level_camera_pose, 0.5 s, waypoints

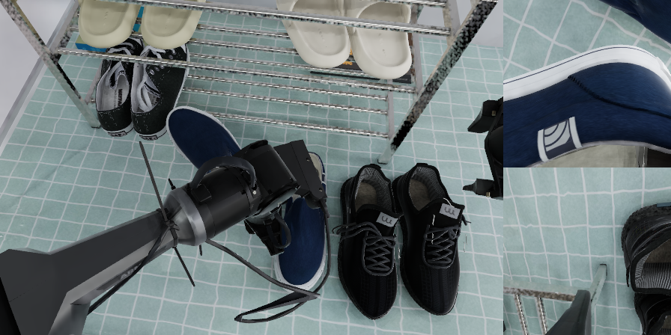R 350 494 276, 1 96 29, -18 29 -94, 89. L 12 560 206, -1 99 17, 32 17 -93, 15. Camera 690, 0 89 46, 100 0 0
R587624319501596529482529406089 L503640301499599517532517407015

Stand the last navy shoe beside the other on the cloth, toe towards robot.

R588624319501596529482529406090 L505643302501600509568506427000
